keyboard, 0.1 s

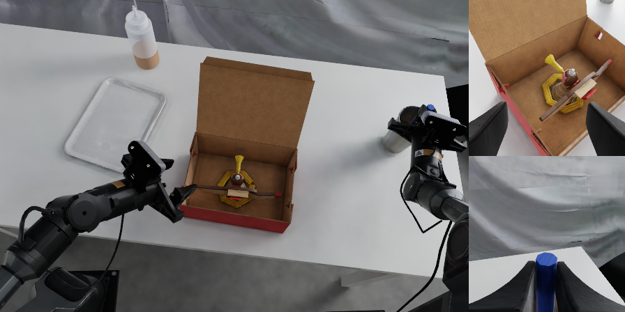R 475 678 428, 33 18 92, 94 0 -34, 15. L -79 663 254, 62 60 51, 67 -7 -74, 67. Camera 851, 4 91 41, 100 -5 0

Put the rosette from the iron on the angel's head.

R> x15 L> d7 r2 s2 q2 l3
